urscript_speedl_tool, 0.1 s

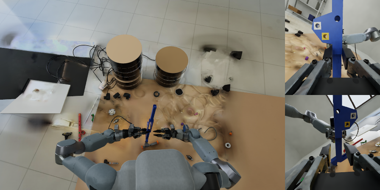R 86 1218 219, -99 -11 2, -4 50 87, 31. L 40 1200 234, 99 -7 11, 6 -50 -87, 18. Camera 1517, 0 92 40, 100 0 0

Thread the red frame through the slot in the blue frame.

speedl(in_tool([0.005, -0.002, 0.027, 0.00, 0.00, 0.00]), a=5) # right
rq_move(180) # right
speedl(in_tool([0.006, 0.012, 0.004, 0.00, 0.00, 0.00]), a=5) # left
rq_move(255) # left
